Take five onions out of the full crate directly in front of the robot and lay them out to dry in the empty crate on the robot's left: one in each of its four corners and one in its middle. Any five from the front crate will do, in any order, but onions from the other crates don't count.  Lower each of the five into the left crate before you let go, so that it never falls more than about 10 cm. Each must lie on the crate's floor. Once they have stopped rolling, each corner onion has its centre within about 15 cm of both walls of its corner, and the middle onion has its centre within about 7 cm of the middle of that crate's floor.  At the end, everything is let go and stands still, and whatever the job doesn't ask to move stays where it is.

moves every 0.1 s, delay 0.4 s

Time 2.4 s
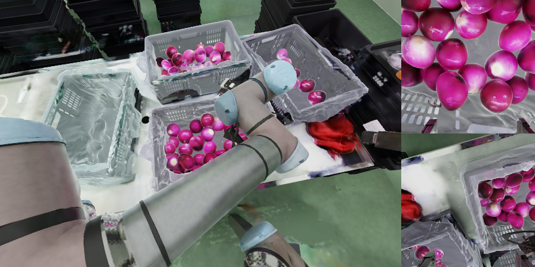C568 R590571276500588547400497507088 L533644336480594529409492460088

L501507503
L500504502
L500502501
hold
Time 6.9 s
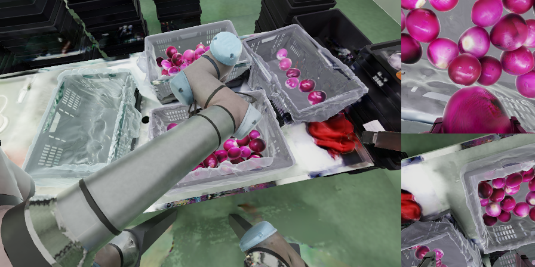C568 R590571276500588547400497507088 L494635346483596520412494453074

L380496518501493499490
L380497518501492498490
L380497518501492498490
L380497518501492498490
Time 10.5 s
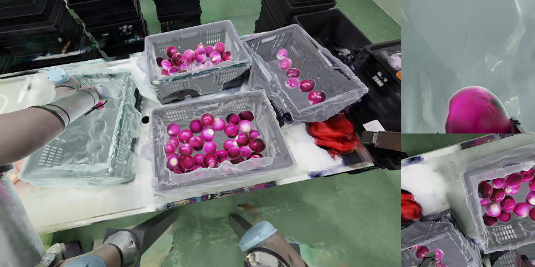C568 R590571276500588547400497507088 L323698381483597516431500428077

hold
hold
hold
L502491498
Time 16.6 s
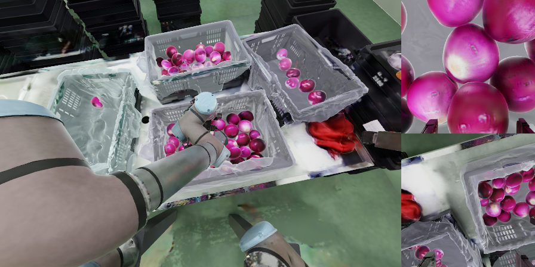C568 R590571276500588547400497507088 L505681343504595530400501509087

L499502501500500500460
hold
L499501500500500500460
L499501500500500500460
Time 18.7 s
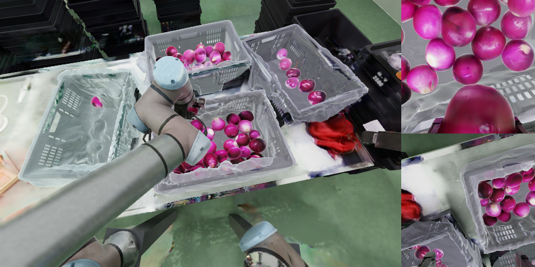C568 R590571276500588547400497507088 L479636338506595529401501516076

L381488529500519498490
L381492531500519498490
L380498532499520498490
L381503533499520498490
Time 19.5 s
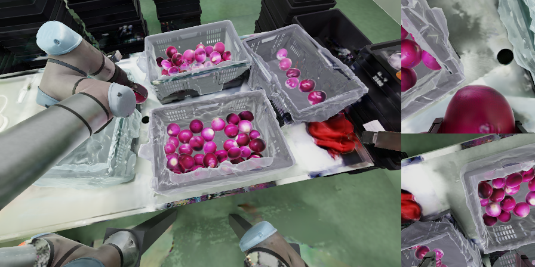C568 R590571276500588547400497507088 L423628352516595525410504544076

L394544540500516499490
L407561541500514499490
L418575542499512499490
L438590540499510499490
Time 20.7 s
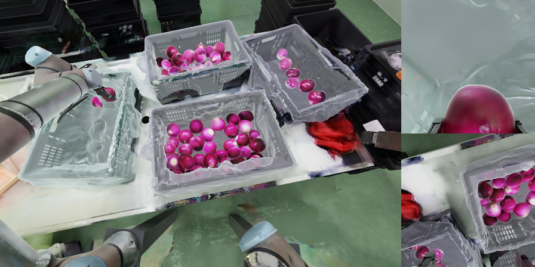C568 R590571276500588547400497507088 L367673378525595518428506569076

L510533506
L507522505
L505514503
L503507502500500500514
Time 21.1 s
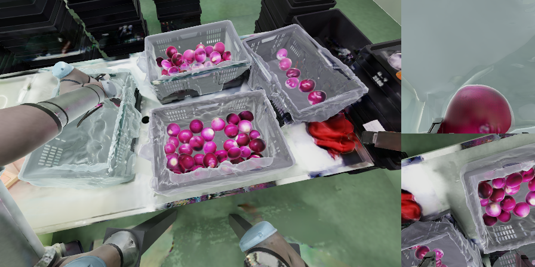C568 R590571276500588547400497507088 L370690382526595517428507569076

L502503501500500501512
L501501501500500501512
L501500501500500500512
L501499500500500500508
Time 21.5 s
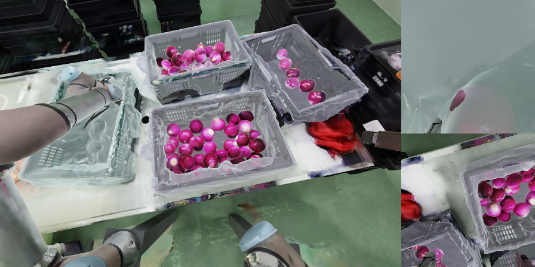C568 R590571276500588547400497507088 L372695383526595517428507569076

hold
hold
hold
hold
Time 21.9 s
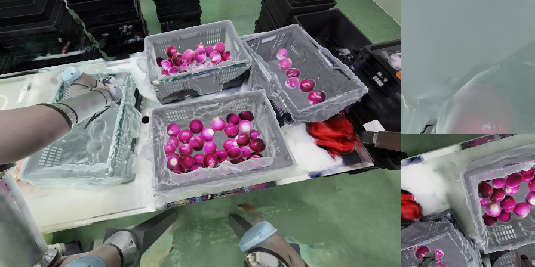C568 R590571276500588547400497507088 L372695383525595518428506569087

hold
L497491498
L495482496
L489462493
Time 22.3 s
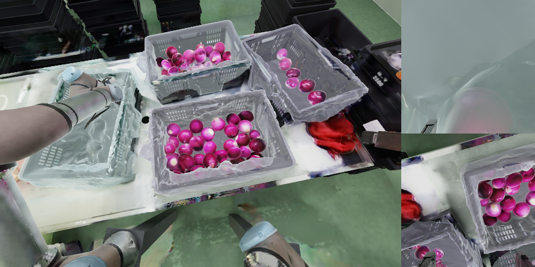C568 R590571276500588547400497507088 L372695383525595517428506569087

L484445490
L482424485
L482408480
L489397475
L496391470501501501500
L515394465501502503500
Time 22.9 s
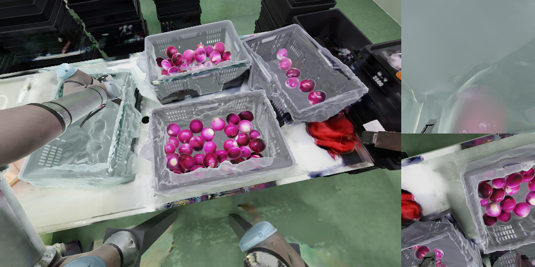C568 R590571276500588547400497507088 L370686381526595517428507569087

L531398460502503505500
L555416458503504507500
L574432456503504509500
L589454456504505511500
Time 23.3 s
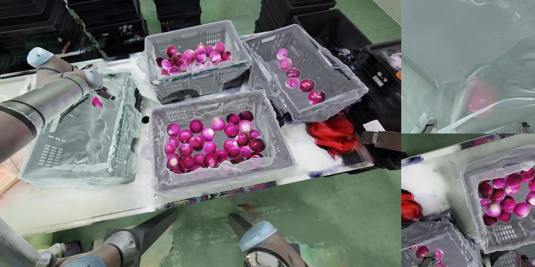C568 R590571276500588547400497507088 L368661375525595518428506570087

L599471458504506513500
L605484459505507514500
L608492460505508515500
L610496461506509516500
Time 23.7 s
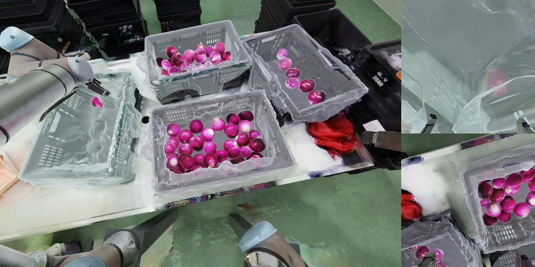C568 R590571276500588547400497507088 L382641365520596519431501572087

L611498462506510517500
L611499462507510518500
L611499462507510519500
L611499462507510519500
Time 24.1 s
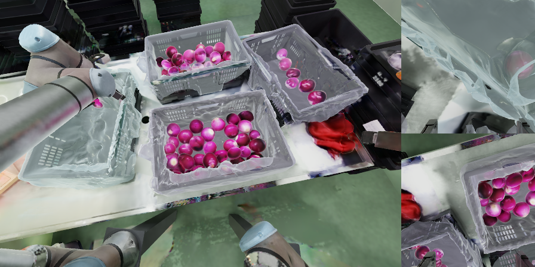C568 R590571276500588547400497507088 L408638356510597521436490576087

L611498463507510519500
L611498463507511519500
L612498462507511519500
L612499462507510519500
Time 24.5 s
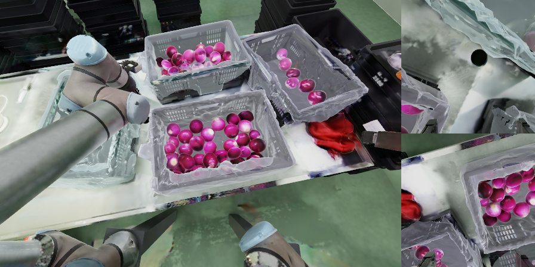C568 R590571276500588547400497507088 L435638347497597525445477580087

L612499462507510518500
L613502464506509517500
L614504465506509516500
L614508466505508515500
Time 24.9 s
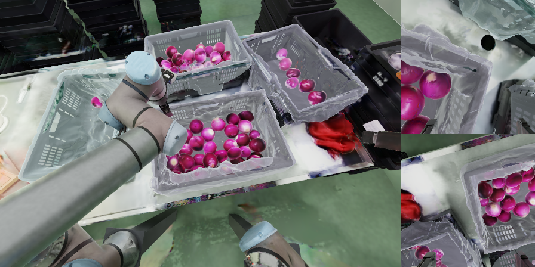C568 R590571276500588547400497507088 L462637338484594531457465583087

L614512468505508513500
L613521471504507511500
L613529474504506510500
L602547485503504508500
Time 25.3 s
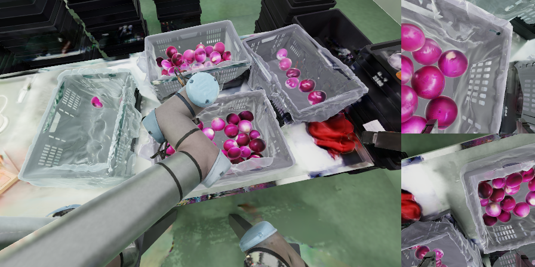C568 R590571276500588547400497507088 L489638330474589537468456584087

L591564494503503506500
L562575508502502504500
L536582519
L515572523
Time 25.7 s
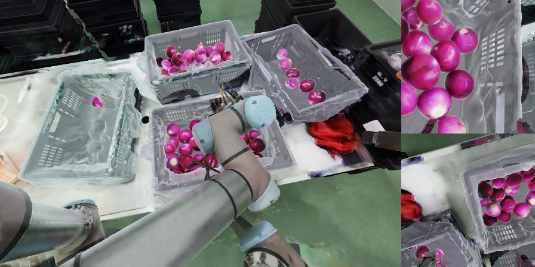C568 R590571276500588547400497507088 L515643323468585541477451584087

L501560523
L496541518
L496525512
L497514507
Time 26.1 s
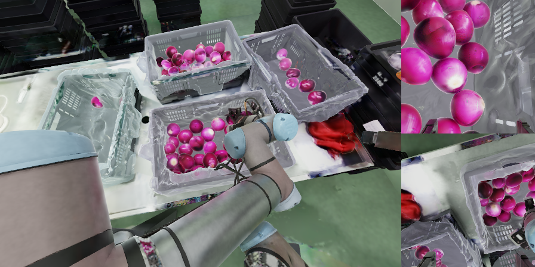C568 R590571276500588547400497507088 L530661325466584543480449584087

L498508504
L498504502
hold
hold
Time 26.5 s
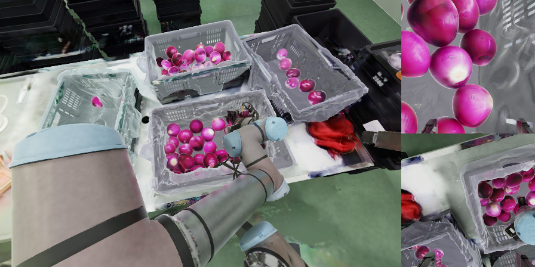C568 R590571276500588547400497507088 L529670329466584543481449584087

L500498499
L501498499
L501498499
L501498499
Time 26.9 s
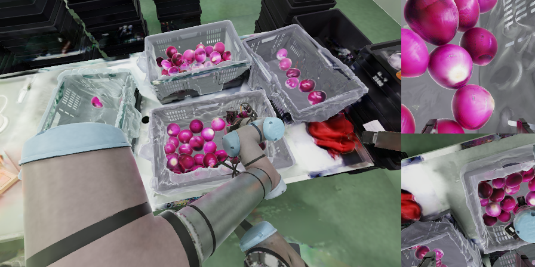C568 R590571276500588547400497507088 L529672330466584543481449584087

L501497499
L502497500
L501498500
hold
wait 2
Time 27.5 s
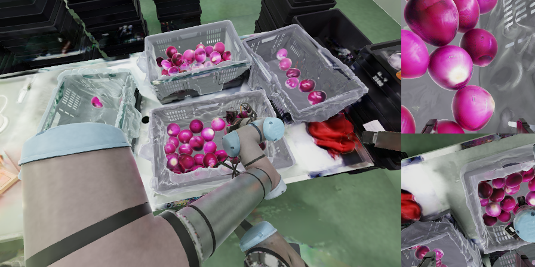C568 R590571276500588547400497507088 L528671329466583543481449584087

hold
L497509505
L494518509
L487534517500499499500
L481550523500499498500
L477557527
L475560528
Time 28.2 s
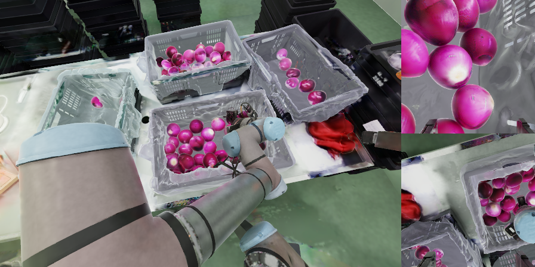C568 R590571276500588547400497507088 L529671330466584543480449584087

L478553525
L481545521
L484538517
L486532514
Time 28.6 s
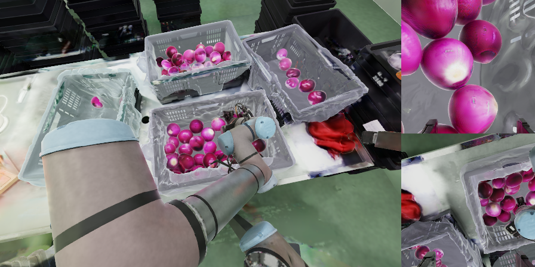C568 R590571276500588547400497507088 L525682336468584543479449583087

L490523510
L493516506
L495510504500500501460
L496506502500500501460
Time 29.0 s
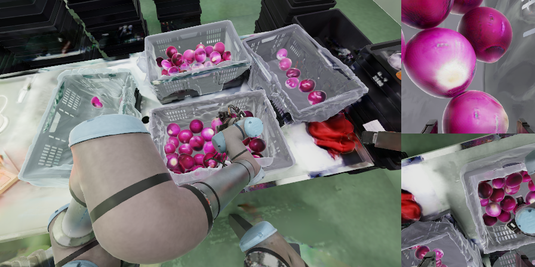C568 R590571276500588547400497507088 L521692341468584543479449583087

L497503501500500501460
L498501500
L499500499500500501460
L499499498499500500460
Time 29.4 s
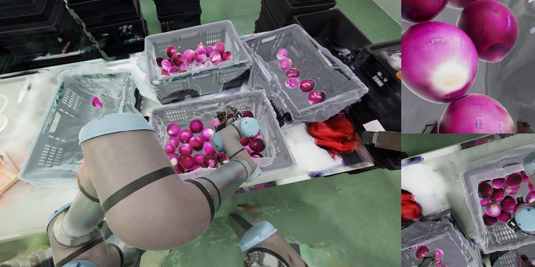C568 R590571276500588547400497507088 L519696342468584543479449583087

L499499498499500500460
hold
hold
hold
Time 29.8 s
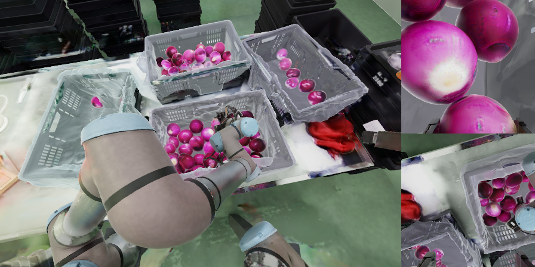C568 R590571276500588547400497507088 L519696342468584544479449583083

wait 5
L500492501
L500484504
L502470505
L504456507
L513436494
L519422481
L520408466
L519399455501499500490
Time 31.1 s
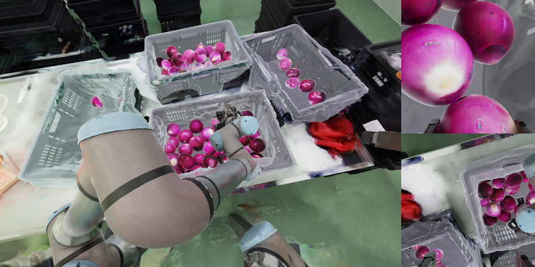C568 R590571276500588547400497507088 L519693343467584543479450584083

L503395448500497500490
L488394444500495500490
L463402446499491499490
L444409449499489499490
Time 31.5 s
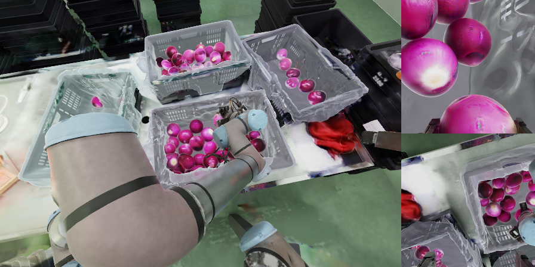C568 R590571276500588547400497507088 L523674339467584543479449584083

L422425456498485499490
L407437461498483499490
L395452468497480499490
L387463474497478499490
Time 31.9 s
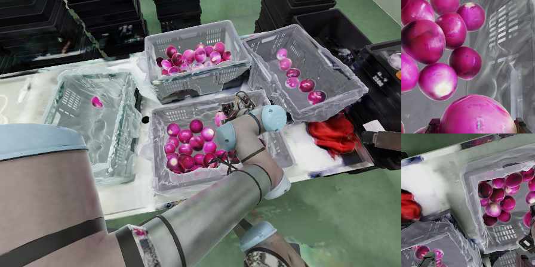C568 R590571276500588547400497507088 L519651327465584541475450583083

L383474479496476499490
L380482482496474498490
L378488485496472498490
L378493487496471498490
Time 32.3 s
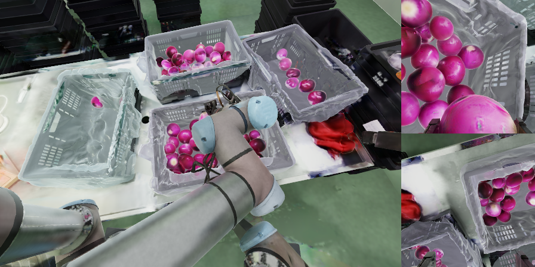C568 R590571276500588547400497507088 L497636318460585534463451579083

L377495489496469498490
L378497489496469498490
L378497490496468498490
L378498490496468498490
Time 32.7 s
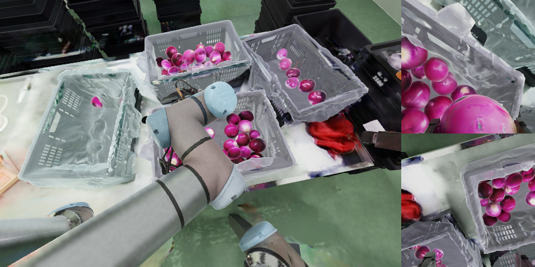C568 R590571276500588547400497507088 L468633315455587522446455571083

L378499489495468499490
L378500489495468499490
L379503487495468499490
L379506486496469498490
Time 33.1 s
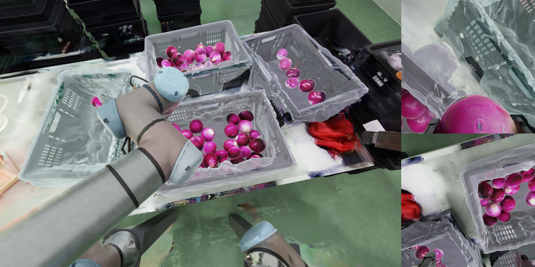C568 R590571276500588547400497507088 L439632313453588507429458556082

L381511485496470498490
L382516484496471498490
L384523482497473498490
L385529480497475499490
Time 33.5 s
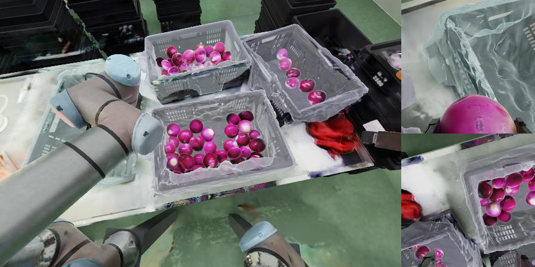C568 R590571276500588547400497507088 L410633311454588491416460537082

L389537477497477499490
L392544475497479499490
L398554472498482499490
L403562469498485499490
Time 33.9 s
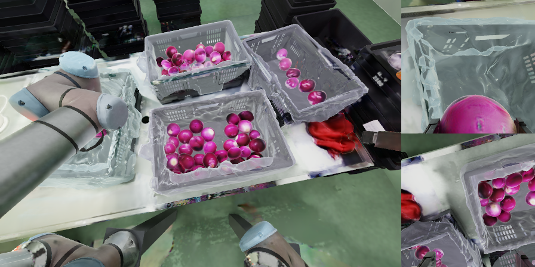C568 R590571276500588547400497507088 L381638308459588478409462517082

L411572466498488499490
L419580463498491500490
L430586461499494500490
L440590460499497500490
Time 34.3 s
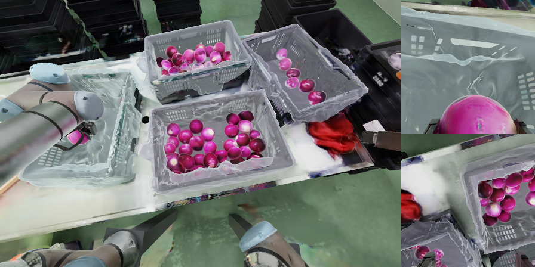C568 R590571276500588547400497507088 L355649302464588469407463502082

L453583463
L464575467
L474559473
L482546479
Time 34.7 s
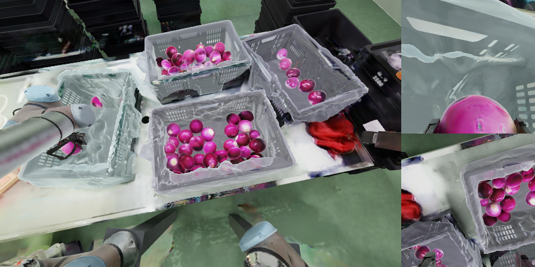C568 R590571276500588547400497507088 L336669294467588466407464496082

L487535483
L490528487
L493519491
L496512494
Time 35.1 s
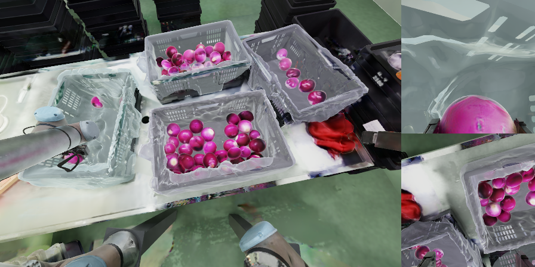C568 R590571276500588547400497507088 L328686287467588465407464496082

L498506496500500500514
L499502498500500500505
L500500498500500500505
L501498499500500500505
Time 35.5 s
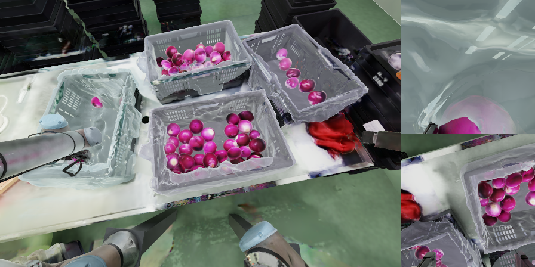C568 R590571276500588547400497507088 L325693284467588465407464496082

L501498500
L501498501
L501497501
L501498501
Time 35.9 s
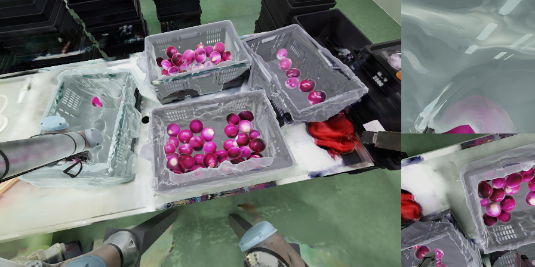C568 R590571276500588547400497507088 L325694283467588465407464496087

L501499501
L500500501
hold
hold
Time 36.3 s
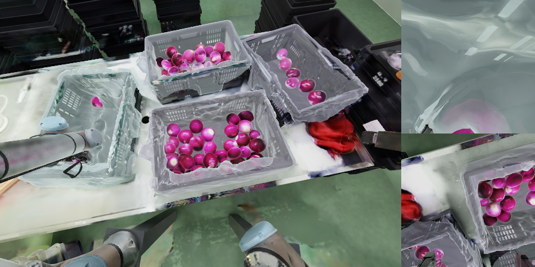C568 R590571276500588547400497507088 L325693283467588465407464496087

hold
L503492504
L506483507
L514462515
L521444522
L533426528
L543413533
L556408535501499500500
